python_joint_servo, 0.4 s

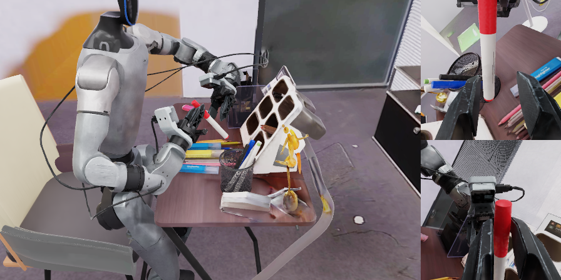R joints -5 -37 35 1 10 -60 17, 201 -28 195, 35 85 39, 73 -50 46, 15. L joints -56 54 -65 17 -35 -42 -59, 243 10 142, -21 -91 -35, -78 37 -50, 31. Camera 295 -835 654, -7 82 -57, 100 8 -1
right.servo_j([-0.081, -0.648, 0.608, 0.024, 0.178, -1.047, 0.289])
right.gripper.move(0.015)
left.servo_j([-0.977, 0.944, -1.136, 0.290, -0.618, -0.732, -1.038])
left.gripper.move(0.031)

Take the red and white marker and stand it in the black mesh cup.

right.servo_j([0.121, -0.890, 0.501, -0.434, 0.343, -0.659, 0.078])
right.gripper.move(0.000)
left.servo_j([-0.976, 0.980, -1.118, 0.326, -0.686, -0.773, -1.107])
left.gripper.move(0.032)
